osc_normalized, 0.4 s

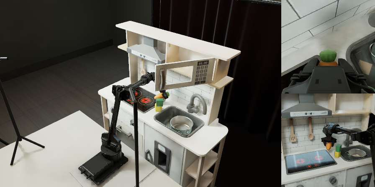R 438 11 116, 38 -23 -89, -52 -85 0, 37. Camera -537 -680 870, 63 57 -53, 66 -75 -1

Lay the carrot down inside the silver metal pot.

[-0.020, -0.004, 0.055, -0.038, -0.037, 0.018, -0.02]
